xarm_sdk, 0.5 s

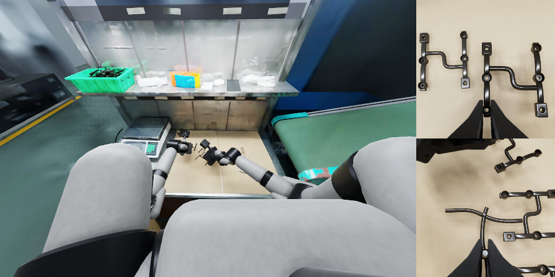R 505 89 55, 43 60 -68, 81 -58 0, 5. L 584 208 41, 59 -10 -80, -16 -99 0, 7. Base. Camera 65 60 661, 71 1 -71, 0 -100 -1
right.set_servo_cartesian([505.2, 89.0, 54.9, -179.7, -47.2, 54.2])
right.set_gripper_position(46)
left.set_servo_cartesian([583.9, 207.7, 40.9, -180.0, -37.0, -9.5])
left.set_gripper_position(62)
base.move(0.0, 0.0, 0.0)

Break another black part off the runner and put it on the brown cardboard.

right.set_gripper_position(0)
left.set_servo_cartesian([601.5, 199.2, 30.1, -179.5, -37.3, -7.6])
left.set_gripper_position(0)
base.move(-0.1, 0.0, 0.0)
